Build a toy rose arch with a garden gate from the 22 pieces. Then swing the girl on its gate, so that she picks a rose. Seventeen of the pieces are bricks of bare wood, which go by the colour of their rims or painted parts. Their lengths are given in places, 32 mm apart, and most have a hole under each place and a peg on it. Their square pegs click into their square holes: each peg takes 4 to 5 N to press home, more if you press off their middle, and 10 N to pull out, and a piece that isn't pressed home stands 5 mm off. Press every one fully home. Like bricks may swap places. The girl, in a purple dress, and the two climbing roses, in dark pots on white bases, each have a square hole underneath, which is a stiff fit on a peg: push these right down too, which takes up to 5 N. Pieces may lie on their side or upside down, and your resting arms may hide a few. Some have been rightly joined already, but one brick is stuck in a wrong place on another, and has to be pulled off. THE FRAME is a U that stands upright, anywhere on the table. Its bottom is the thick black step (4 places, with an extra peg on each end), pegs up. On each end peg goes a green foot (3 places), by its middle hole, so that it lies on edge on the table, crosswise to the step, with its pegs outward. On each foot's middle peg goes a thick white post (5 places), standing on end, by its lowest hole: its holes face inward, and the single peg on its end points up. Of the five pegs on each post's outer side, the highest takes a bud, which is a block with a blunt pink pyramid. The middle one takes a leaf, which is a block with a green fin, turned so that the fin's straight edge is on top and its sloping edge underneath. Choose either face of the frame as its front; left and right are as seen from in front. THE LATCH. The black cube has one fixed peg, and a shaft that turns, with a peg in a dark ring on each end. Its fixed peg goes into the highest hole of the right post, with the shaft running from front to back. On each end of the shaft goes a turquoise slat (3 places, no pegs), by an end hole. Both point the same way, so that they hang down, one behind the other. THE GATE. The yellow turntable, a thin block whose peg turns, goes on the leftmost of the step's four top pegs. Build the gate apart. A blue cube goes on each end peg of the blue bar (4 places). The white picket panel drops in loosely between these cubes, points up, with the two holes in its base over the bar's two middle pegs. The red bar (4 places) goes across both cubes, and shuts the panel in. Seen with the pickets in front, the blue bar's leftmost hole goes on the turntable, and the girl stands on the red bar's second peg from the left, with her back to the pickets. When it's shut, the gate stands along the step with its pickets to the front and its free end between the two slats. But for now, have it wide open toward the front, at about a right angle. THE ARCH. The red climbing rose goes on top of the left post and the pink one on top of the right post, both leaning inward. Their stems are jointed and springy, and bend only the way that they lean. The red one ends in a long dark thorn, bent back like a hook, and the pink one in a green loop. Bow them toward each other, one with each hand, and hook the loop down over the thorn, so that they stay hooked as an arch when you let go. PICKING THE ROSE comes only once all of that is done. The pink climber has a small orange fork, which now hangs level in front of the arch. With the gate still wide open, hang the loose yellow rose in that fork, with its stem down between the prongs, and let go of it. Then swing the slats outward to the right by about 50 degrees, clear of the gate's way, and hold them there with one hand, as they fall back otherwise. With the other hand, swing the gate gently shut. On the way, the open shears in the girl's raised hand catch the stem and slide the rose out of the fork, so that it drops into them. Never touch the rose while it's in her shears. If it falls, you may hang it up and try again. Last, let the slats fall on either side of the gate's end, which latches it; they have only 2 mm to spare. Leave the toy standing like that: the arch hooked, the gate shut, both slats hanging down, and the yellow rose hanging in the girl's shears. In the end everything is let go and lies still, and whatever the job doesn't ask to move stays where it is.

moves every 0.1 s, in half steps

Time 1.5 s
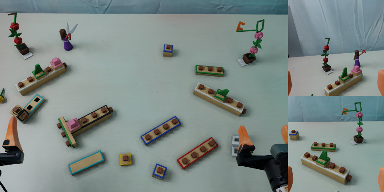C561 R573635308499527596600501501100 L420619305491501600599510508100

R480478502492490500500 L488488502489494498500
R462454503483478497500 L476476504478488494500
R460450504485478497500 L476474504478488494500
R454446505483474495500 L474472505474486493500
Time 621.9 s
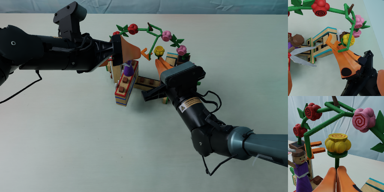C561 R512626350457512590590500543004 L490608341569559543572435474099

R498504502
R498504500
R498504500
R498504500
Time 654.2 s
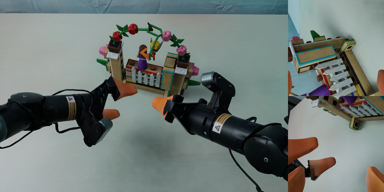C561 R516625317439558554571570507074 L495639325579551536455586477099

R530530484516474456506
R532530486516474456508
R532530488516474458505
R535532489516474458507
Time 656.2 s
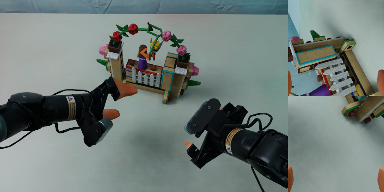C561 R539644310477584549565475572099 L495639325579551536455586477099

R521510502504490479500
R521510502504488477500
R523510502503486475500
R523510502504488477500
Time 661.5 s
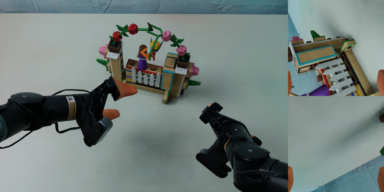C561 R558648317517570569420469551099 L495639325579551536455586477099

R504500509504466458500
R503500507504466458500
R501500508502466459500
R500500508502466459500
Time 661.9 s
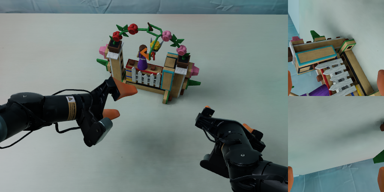C561 R558648319518565574407487535099 L495639325579551536455586477099

R497500507502466459500
R497498507504466456500
R497498507504466456500
R495500507504466456500
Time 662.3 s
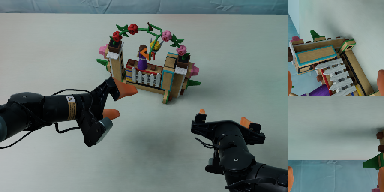C561 R557648320517561578402506516099 L495639325579551536455586477099

R493500505502466459500
R493500505502466459500
R493500503504466458500
R491500504504466456500
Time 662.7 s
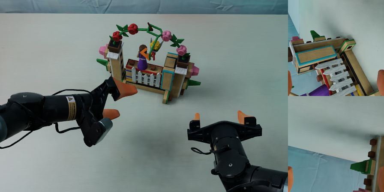C561 R555648321514557581403526498099 L495639325579551536455586477099

R491500504504466456500
R491500504504466458500
R488502502504466458500
R488502500504466458500
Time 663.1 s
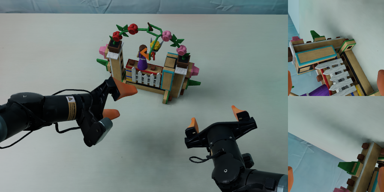C561 R552648322510554584413545481099 L495639325579551536455586477099

R485504499504466456500
R485504499506466456500
R485504499507468460500
R487502498505470462500
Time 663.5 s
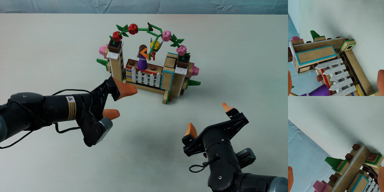C561 R549648322505552586428561467099 L495639325579551536455586477099

R492502500504476469500
R492502500505476471500
R491504498505476471500
R491504496505476471500
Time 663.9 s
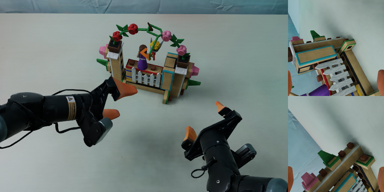C561 R546648322501550586442571459099 L495639325579551536455586477099

R495504497504484479500
R500502500503490485500
R504500501504496491500
R506500501503496493500
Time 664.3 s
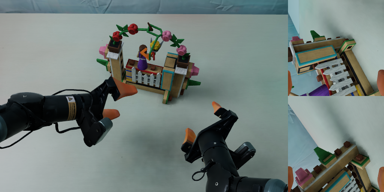C561 R545649321500550587448574457099 L495639325579551536455586477099

R506498501503498493500
R506498501503498493500
R504498499503498495500
R504498501
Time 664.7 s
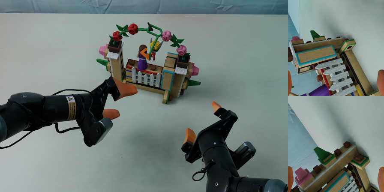C561 R545649321500550587449574457099 L495639325579551536455586477099

R506498501
R506498501
R504498501
R506498501
R506498501
R506498501
R504498501
R504498501
R504498501
R504498501
R504500501
R504500499
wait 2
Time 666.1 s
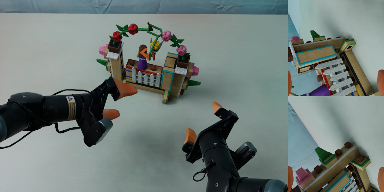C561 R546649321500549587449575457099 L495639325579551536455586477099

hold
hold
hold
hold
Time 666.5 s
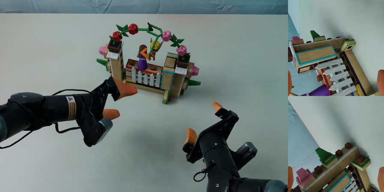C561 R546649321500549587450575458099 L495639325579551536455586477099

hold
hold
hold
hold
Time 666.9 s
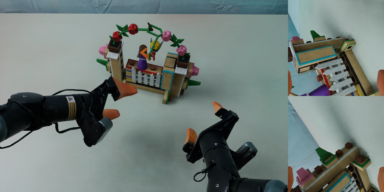C561 R546649321500549587450575458099 L495639325579551536455586477099

hold
hold
hold
hold
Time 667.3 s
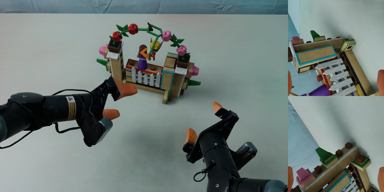C561 R546649321500549587450575458099 L495639325579551536455586477099

hold
hold
hold
hold
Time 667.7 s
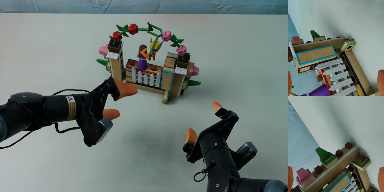C561 R546649321500549587450575458099 L495639325579551536455586477099

done
